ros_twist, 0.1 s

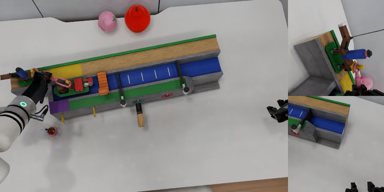R 291 -315 171, 32 14 -94, 41 -91 0, 28. L 446 278 158, 69 -19 -70, 64 -31 71, 10. Camera 165 48 932, 25 -3 -97, -12 -99 0

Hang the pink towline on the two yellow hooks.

right_twist: {linear: {x: 0.000, y: 0.000, z: 0.000}, angular: {x: 0.00, y: 0.00, z: 0.00}}
right_gripper: {position: 0.028}
left_twist: {linear: {x: -0.002, y: 0.000, z: 0.008}, angular: {x: 0.00, y: -0.01, z: 0.10}}
left_gripper: {position: 0.000}
